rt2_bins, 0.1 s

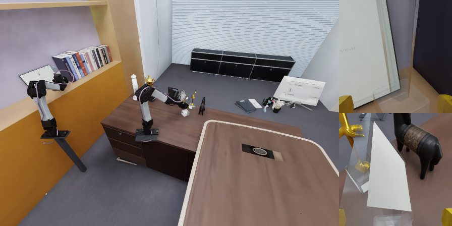R 239 -757 139, 37 -80 -46, -91 -42 1, 77. L 535 545 268, 77 64 -2, 64 -77 -2, 67. Camera -829 -583 908, 77 -1 -64, -2 -100 -1

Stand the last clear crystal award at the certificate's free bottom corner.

0 128 128 128 127 128 128 61 128 128 128 128 128 128 72
